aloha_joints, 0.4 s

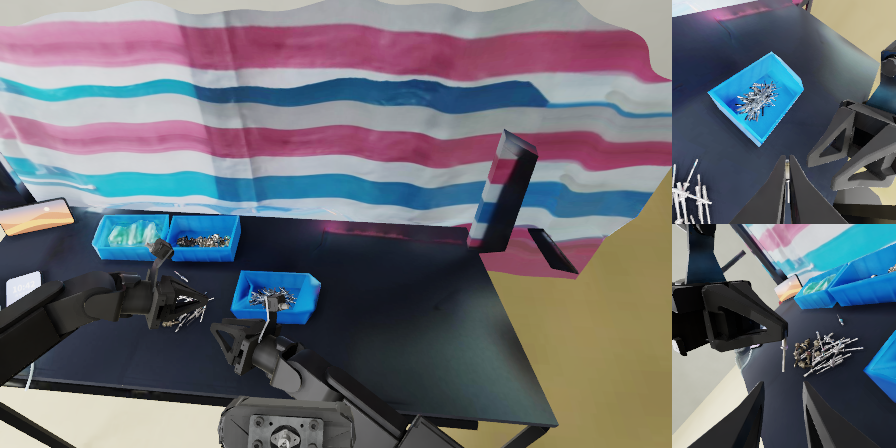R joints -18 6 56 -88 -59 0 11, 372 171 99, 47 88 -9, 65 -41 -65, 28. L joints 36 -59 -58 88 84 -35 -30, 410 212 122, 26 -83 -50, -75 -50 43, 2. Camera 4 -29 883, 62 1 -79, 5 -100 3
[0.623, -1.029, -1.005, 1.543, 1.468, -0.602, -0.521, 0.02, -0.315, 0.107, 0.980, -1.540, -1.029, -0.006, 0.185, 0.28]

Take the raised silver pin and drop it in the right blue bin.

[0.583, -1.022, -0.959, 1.549, 1.468, -0.619, -0.512, 0.00, -0.307, 0.084, 0.984, -1.524, -1.030, -0.009, 0.175, 0.28]
